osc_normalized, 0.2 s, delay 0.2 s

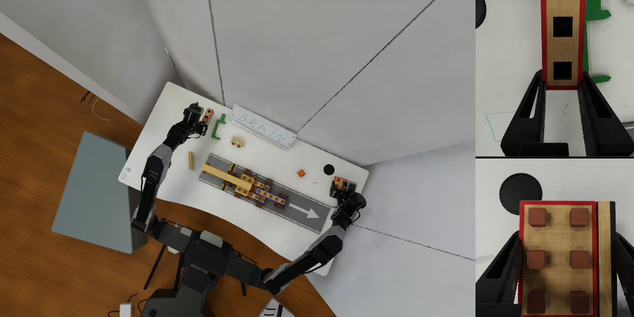R 553 -477 70, 69 8 -72, 11 -99 -1, 79. L 544 283 91, 46 -17 -87, 0 -98 19, 31. Camera 330 -4 1430, 10 4 -99, 41 -91 0

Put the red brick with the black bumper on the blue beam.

[-0.094, 0.135, 0.042, -0.003, -0.012, -0.018, 0.21, -0.033, -0.080, 0.037, -0.122, 0.029, -0.028, 0.99]
